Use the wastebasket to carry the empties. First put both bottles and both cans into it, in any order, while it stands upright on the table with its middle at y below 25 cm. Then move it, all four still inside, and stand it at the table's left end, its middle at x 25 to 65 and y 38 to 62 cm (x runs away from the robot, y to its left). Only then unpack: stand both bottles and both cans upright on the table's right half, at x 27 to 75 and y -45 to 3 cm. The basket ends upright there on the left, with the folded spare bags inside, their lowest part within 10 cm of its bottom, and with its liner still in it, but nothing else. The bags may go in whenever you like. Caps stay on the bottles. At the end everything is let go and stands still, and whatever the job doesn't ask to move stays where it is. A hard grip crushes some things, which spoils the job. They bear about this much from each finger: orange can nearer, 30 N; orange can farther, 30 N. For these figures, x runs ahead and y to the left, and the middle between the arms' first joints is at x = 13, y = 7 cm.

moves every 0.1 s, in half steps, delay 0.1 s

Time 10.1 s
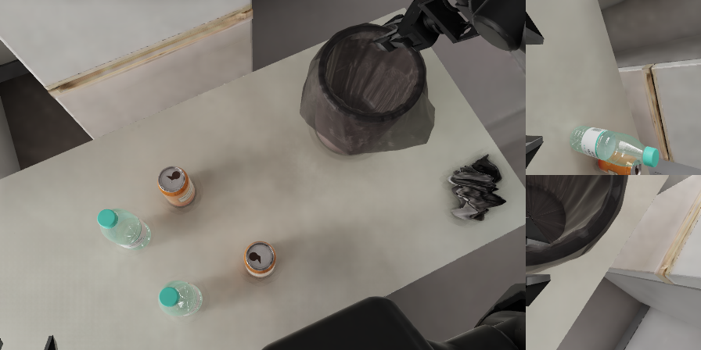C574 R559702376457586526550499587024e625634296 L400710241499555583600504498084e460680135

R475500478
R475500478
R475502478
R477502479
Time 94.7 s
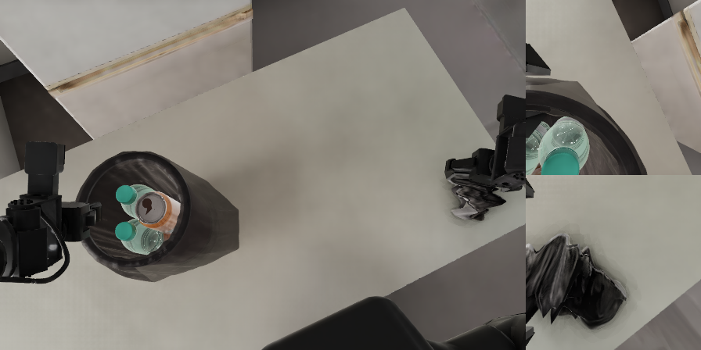C574 R612743315500600500597500475106e649639258 L421705294503593538600499494029e398625203

L464500488
L465500486499496502490
L465500486
L465498486
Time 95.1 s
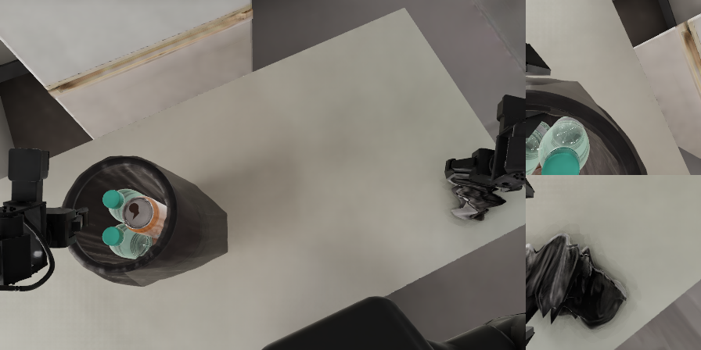C574 R612743315500600500597500475106e649639258 L415705292503593538600499495029e398627199

L464498488
L466498489
L466500489501496503490
L466500487
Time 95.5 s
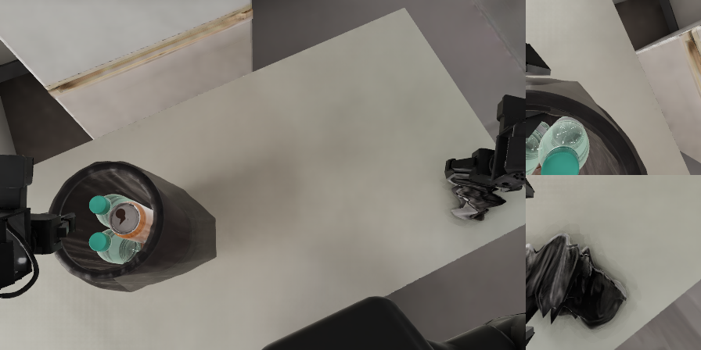C574 R612743315500600500597500475106e649639258 L411705290503593537600499496029e397628196

L465500486
L465500486
L465498486499496502490
L463498485
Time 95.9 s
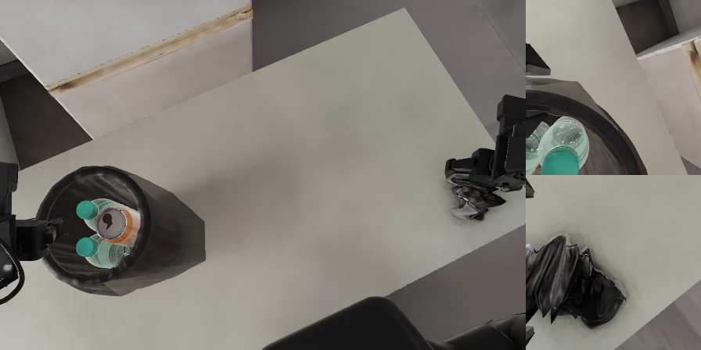C574 R612743315500600500597500475106e649639258 L405705287503593538600499497029e397629192

L462500487
L466498489
L466498487498496504490
L465498486
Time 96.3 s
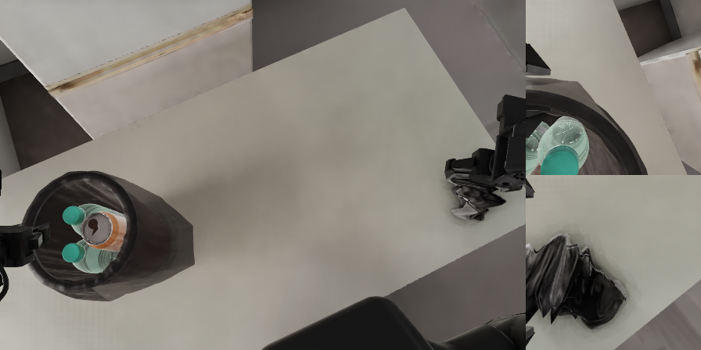C574 R612743315500600500597500475106e649639258 L400705285502593537600499498029e397631190

L464498488
L462498487501496503490
L463500485
L465500486
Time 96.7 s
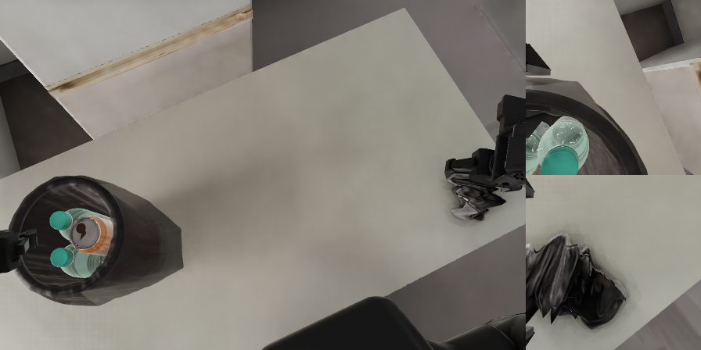C574 R612743315500600500597500475106e649639258 L394705282502593537600499499029e397632188

L465498486
L465498486
L465498486499496502490
L465498486
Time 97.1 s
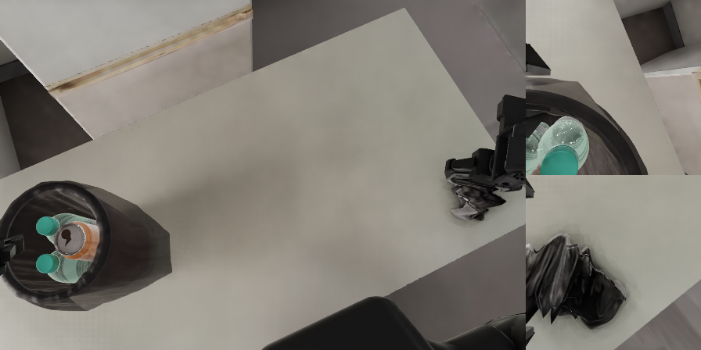C574 R612743315500600500597500475106e649639258 L389705280501593537600499499029e398633185

L465498486
L465498486501496503490
L465500486
L466500487
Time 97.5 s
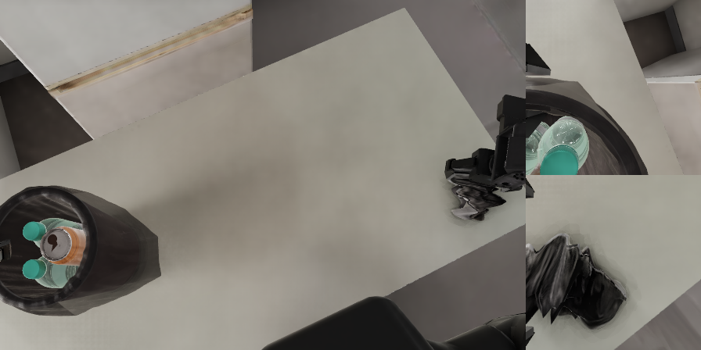C574 R612743315500600500597500475106e649639258 L384705278501593538600499500029e398634184

L468498488
L472498490499496502490
L481500494499496502528
L489500495499498502528
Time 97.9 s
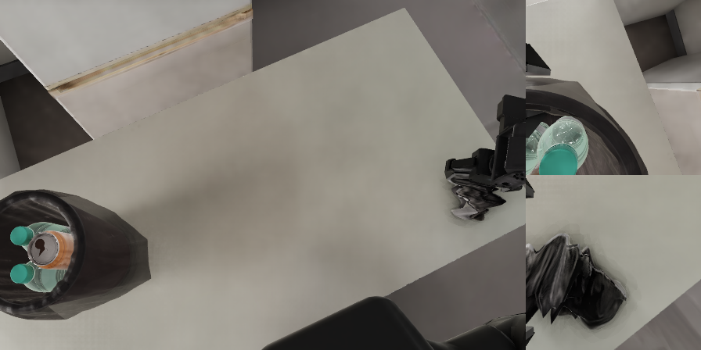C574 R612743315500600500597500475106e649639258 L380705276500593538600499501030e398635182

L493500497499498502524
L495498498500498500507
L496498500
L496498500
